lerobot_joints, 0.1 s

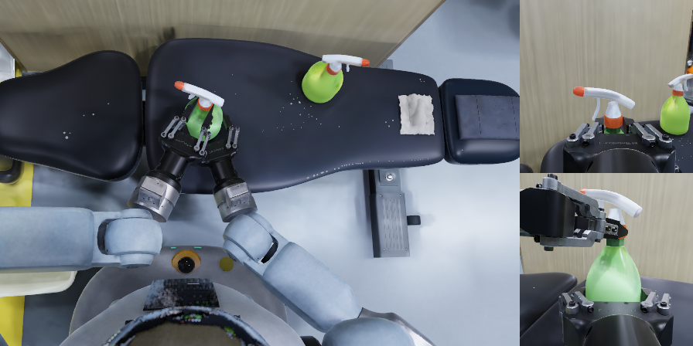R joints -68 59 -15 109 19 1 32, 452 -38 50, 93 29 -20, 30 -95 0, 81. L joints 15 -50 69 -120 -44 -8 -64, 440 -41 144, 89 -42 -16, -43 -90 -2, 30. Camera 140 0 986, 19 -17 -97, -3 -99 16
{"right_j1.pos": -67.8, "right_j2.pos": 59.0, "right_j3.pos": -14.9, "right_j4.pos": 109.3, "right_j5.pos": 18.8, "right_j6.pos": 0.7, "right_j7.pos": 31.8, "right_grip.pos": 78, "left_j1.pos": 15.0, "left_j2.pos": -49.8, "left_j3.pos": 69.4, "left_j4.pos": -120.3, "left_j5.pos": -44.3, "left_j6.pos": -8.2, "left_j7.pos": -63.8, "left_grip.pos": 29}

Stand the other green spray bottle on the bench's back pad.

{"right_j1.pos": -67.8, "right_j2.pos": 59.0, "right_j3.pos": -14.9, "right_j4.pos": 109.3, "right_j5.pos": 18.8, "right_j6.pos": 0.7, "right_j7.pos": 31.7, "right_grip.pos": 39, "left_j1.pos": 15.5, "left_j2.pos": -50.1, "left_j3.pos": 69.8, "left_j4.pos": -119.0, "left_j5.pos": -43.7, "left_j6.pos": -9.1, "left_j7.pos": -63.3, "left_grip.pos": 0}
